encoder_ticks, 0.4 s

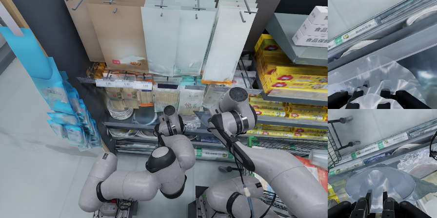R joints 19 -43 -9 -152 -17 122 -141, 385 -276 349, 24 -9 -97, 35 94 0, 22. L joints 82 -60 -120 -120 -90 142 -135, 512 -37 20, 27 -14 -95, 43 90 0, 22. Camera -135 24 1196, 55 2 -83, 8 -100 3
2262,1558,1950,315,1860,3434,440,22,2983,1361,688,688,1019,3663,512,22

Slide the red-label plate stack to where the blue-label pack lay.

2262,1558,1950,315,1860,3434,440,0,2984,1381,704,607,975,3677,541,0
